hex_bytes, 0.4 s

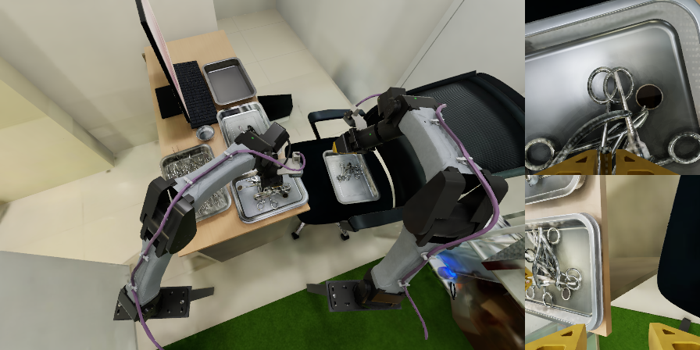R 250 570 379, -56 82 14, 82 51 28, 29. L 56 654 307, 37 93 2, 8 -1 -100, 5. Camera 736, 0 89 45, 100 0 0

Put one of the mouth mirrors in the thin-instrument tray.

800800800800800800B2A83882950E800800800FE1
